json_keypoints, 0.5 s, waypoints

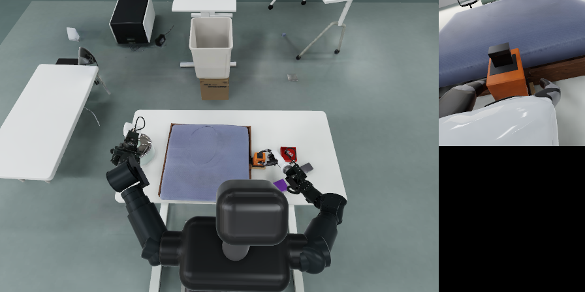R 509 -150 72, -1 93 -38, 97 -8 -22, 59, tips 9 145 168, 8 216 171, -6 152 121, -27 157 118, -48 161 114. L 542 503 177, 4 26 -97, 99 -16 0, 48, tips 38 120 190, 41 181 195, 43 128 145, 61 132 143, 79 133 137. Camera -109 29 1241, 50 3 -86, 4 -100 -1
{"right": {"points": [510.1, -261.2, 117.2, 470.9, -146.9, 80.5, 547.6, -153.4, 63.1], "thumb": [9.1, 144.6, 168.3], "index": [8.2, 216.3, 170.7], "middle": [-5.7, 151.5, 121.2], "ring": [-27.3, 157.1, 117.9], "little": [-48.2, 160.9, 114.1]}, "left": {"points": [537.2, 471.9, 292.6, 576.0, 497.4, 176.8, 509.0, 508.0, 176.6], "thumb": [37.7, 119.9, 189.6], "index": [41.0, 181.0, 195.2], "middle": [42.9, 128.4, 145.5], "ring": [61.5, 132.3, 142.6], "little": [78.6, 133.3, 136.9]}}

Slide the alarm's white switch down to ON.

{"right": {"points": [509.3, -260.9, 113.0, 466.6, -146.6, 76.4, 549.2, -153.5, 57.5], "thumb": [9.1, 145.5, 168.0], "index": [8.2, 216.1, 170.7], "little": [-48.2, 160.9, 114.0]}, "left": {"points": [537.4, 471.9, 292.5, 578.7, 497.0, 176.7, 506.3, 508.6, 176.6], "thumb": [37.7, 120.0, 189.5], "index": [41.0, 180.3, 195.2]}}
